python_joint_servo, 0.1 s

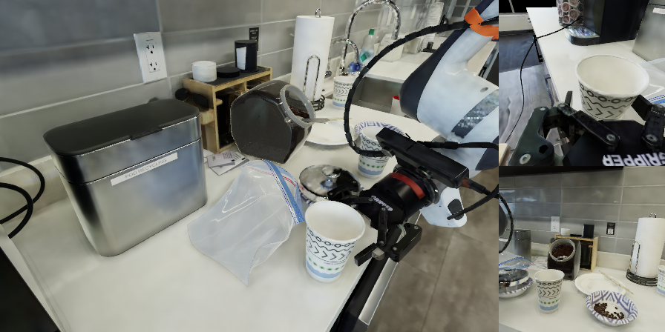R joints 2 1 15 -162 100 115 17, 295 301 70, 0 94 -35, 100 0 1, 88. Camera 84 562 408, 75 -38 -54, -45 -89 1
arm.servo_j([0.026, 0.016, 0.261, -2.828, 1.741, 2.012, 0.293])
arm.gripper.move(0.088)

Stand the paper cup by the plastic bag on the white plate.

arm.servo_j([0.028, 0.063, 0.263, -2.792, 1.743, 2.014, 0.282])
